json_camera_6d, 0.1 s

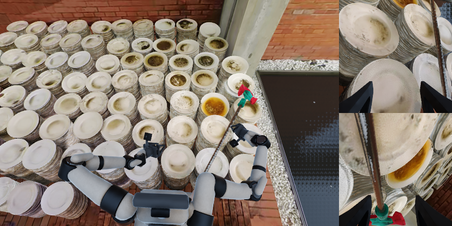R 433 108 1267, -28 -18 94, -68 -66 -33, 46. L -55 195 1143, 64 -23 73, 76 8 -65, 50. Camera 1766, -1 -54 -84
{"right": {"position": [0.433, 0.108, 1.267], "rotation": [-0.679, 0.731, -0.064, -0.679, -0.659, -0.325], "gripper": 0.046}, "left": {"position": [-0.055, 0.195, 1.143], "rotation": [-0.093, -0.970, -0.226, 0.759, 0.078, -0.646], "gripper": 0.050}}

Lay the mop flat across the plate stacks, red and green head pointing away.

{"right": {"position": [0.435, 0.122, 1.267], "rotation": [-0.674, 0.734, -0.089, -0.685, -0.665, -0.296], "gripper": 0.046}, "left": {"position": [-0.058, 0.204, 1.147], "rotation": [-0.085, -0.976, -0.202, 0.764, 0.066, -0.641], "gripper": 0.050}}
